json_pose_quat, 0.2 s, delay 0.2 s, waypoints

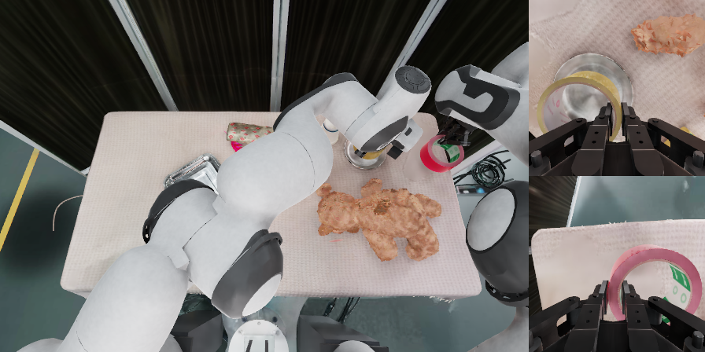R 615 -515 120, 2 0 -100, -100 0 -2, 14. L 581 -295 88, 6 -5 -100, -78 63 -7, 10. Camera 188 -22 846, 36 2 -93, 4 -100 -1
{"right": {"position": [0.615, -0.515, 0.120], "rotation": [0.006, -0.706, 0.708, -0.007], "gripper": 0.014}, "left": {"position": [0.581, -0.295, 0.088], "rotation": [0.015, -0.431, 0.902, -0.032], "gripper": 0.010}}

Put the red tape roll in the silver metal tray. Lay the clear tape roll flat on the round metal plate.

{"right": {"gripper": 0.000}, "left": {"position": [0.580, -0.298, 0.064], "rotation": [0.014, -0.434, 0.900, -0.034], "gripper": 0.000}}
